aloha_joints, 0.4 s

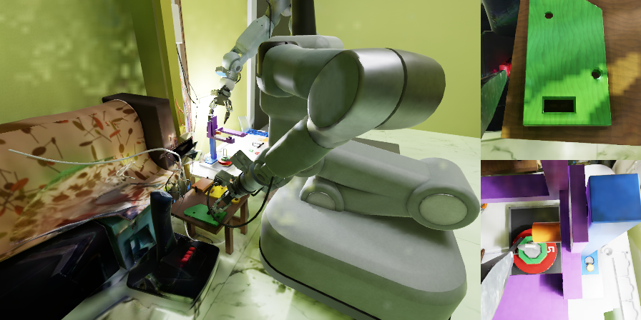R joints -105 -58 50 111 83 -4 -32, 408 -91 216, 3 48 -88, 100 -4 1, 86. L joints 153 -42 -38 -138 -42 -5 -29, 168 289 58, 69 0 -72, 5 -100 5, 91. Camera -223 800 567, 44 -77 -46, -87 -49 -1
[2.666, -0.731, -0.659, -2.414, -0.737, -0.095, -0.513, 0.90, -1.832, -1.004, 0.871, 1.940, 1.441, -0.073, -0.556, 0.85]

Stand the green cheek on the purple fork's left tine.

[2.612, -0.760, -0.579, -2.369, -0.651, -0.116, -0.542, 0.88, -1.832, -1.004, 0.871, 1.940, 1.441, -0.073, -0.556, 0.85]
